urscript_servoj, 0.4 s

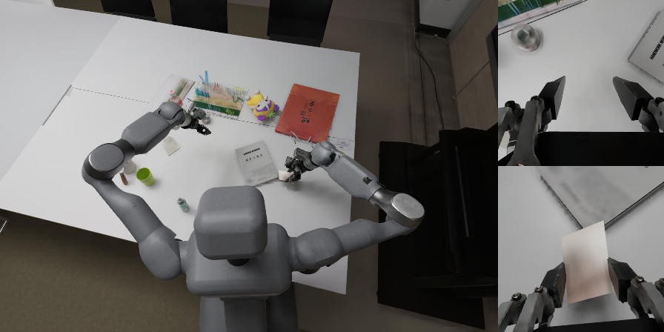R joints 21 16 -62 107 36 -37 -54, 428 -226 73, 10 39 -92, 97 -25 0, 49. L joints -60 -56 107 -78 -105 38 16, 653 174 181, 36 -30 -88, -64 -77 0, 59. Camera -139 -43 1278, 47 0 -88, -3 -100 -2
servoj([0.3671, 0.2772, -1.0900, 1.8622, 0.6215, -0.6513, -0.9390]) # right
rq_move(113) # right
servoj([-1.0496, -0.9845, 1.8630, -1.3627, -1.8413, 0.6624, 0.2855]) # left
rq_move(86) # left

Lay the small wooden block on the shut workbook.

servoj([0.4718, 0.6344, -1.1862, 1.6527, 0.7388, -0.7254, -0.8445]) # right
rq_move(144) # right
rq_move(82) # left
